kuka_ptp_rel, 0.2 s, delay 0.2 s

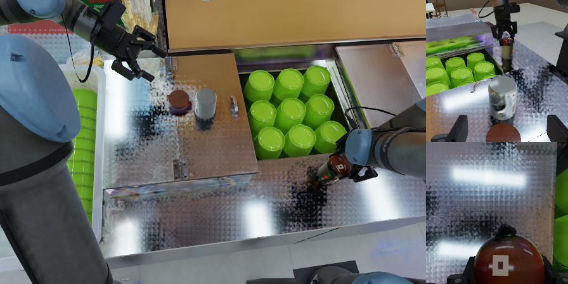R joints -104 -104 -137 -37 107 -112, 338 -444 73, -4 34 -94, 99 13 1, 65. L joints -82 -130 -75 -111 41 144, 613 57 243, -38 -81 -44, -91 42 0, 81. Camera 91 22 855, 42 -12 -90, -13 -99 7

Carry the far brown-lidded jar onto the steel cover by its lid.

R: PTP_REL {A1 0.19, A2 4.94, A3 1.73, A4 -7.07, A5 0.09, A6 0.21}
R: GRIP(24.4)
L: GRIP(82.2)
